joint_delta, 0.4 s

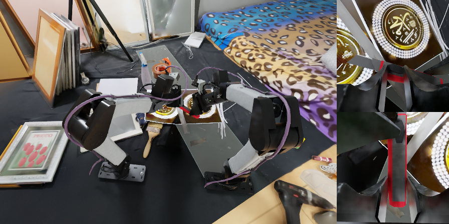R joints 12 89 57 -32 -41 -24, 294 -68 110, 20 71 -67, 76 -55 -36, 29. L joints -31 83 45 6 2 -23, 340 0 127, 71 -47 -52, -32 -88 36, 25. Camera -194 10 722, 61 6 -79, 10 -100 0

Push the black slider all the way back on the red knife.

R500500500500501500471 L502514503533499504499
